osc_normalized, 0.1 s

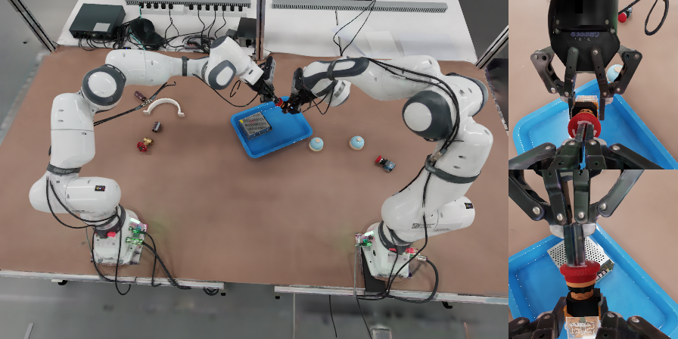R 527 -128 152, 5 58 -81, 99 -11 -2, 36. L 527 -78 195, -7 -64 -77, -100 9 1, 1. Camera -307 -29 1182, 45 2 -89, 5 -100 0

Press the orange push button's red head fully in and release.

[0.000, 0.000, 0.000, 0.000, 0.000, 0.000, 1.00, 0.002, 0.012, 0.012, -0.003, -0.002, 0.002, 0.03]
